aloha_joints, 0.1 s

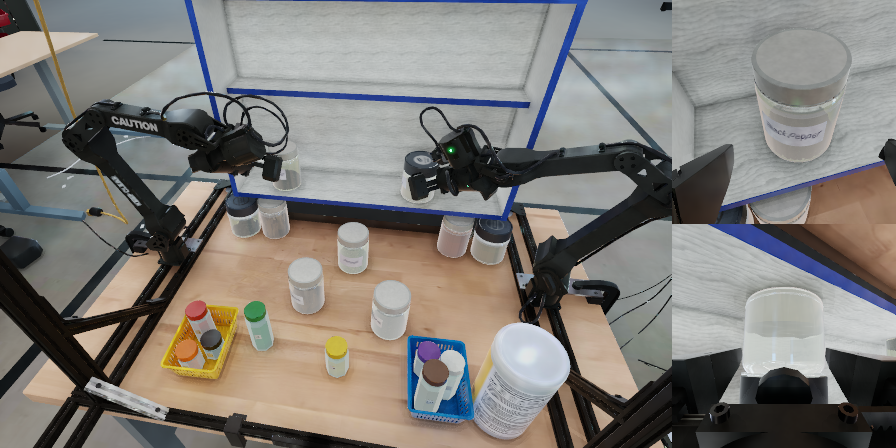R joints -21 67 42 -14 28 21, 196 -177 205, 70 48 -54, -57 82 0, 80. L joints 0 68 60 -59 -55 -62, 135 223 260, 82 -22 -53, -27 -96 0, 79. Camera -604 -89 740, 74 14 -66, 16 -99 -2
[-0.003, 1.180, 1.054, -1.036, -0.966, -1.082, 0.99, -0.362, 1.162, 0.741, -0.242, 0.497, 0.365, 1.00]

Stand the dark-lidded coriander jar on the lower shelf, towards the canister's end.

[-0.003, 1.180, 1.054, -1.036, -0.966, -1.082, 1.00, -0.358, 1.160, 0.726, -0.229, 0.501, 0.370, 1.00]
